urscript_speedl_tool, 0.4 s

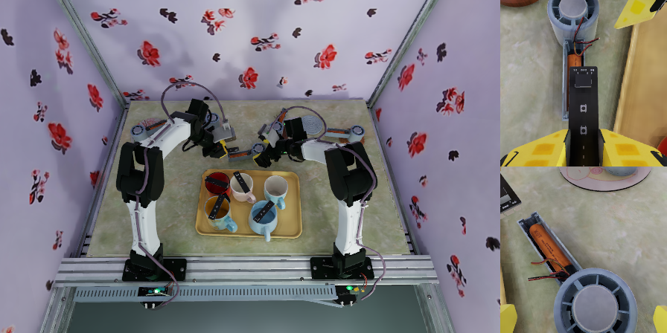R 49 894 606, -74 60 32, 43 5 90, 93. L -93 860 580, 58 81 10, 19 -1 -98, 19. Camera 960, 1 86 51, 100 -1 0

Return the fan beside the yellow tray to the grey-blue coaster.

speedl(in_tool([-0.032, -0.001, 0.022, 0.00, 0.00, -0.01]), a=5) # right
rq_move(0) # right
speedl(in_tool([0.021, 0.001, 0.048, 0.00, 0.00, 0.00]), a=5) # left
rq_move(255) # left
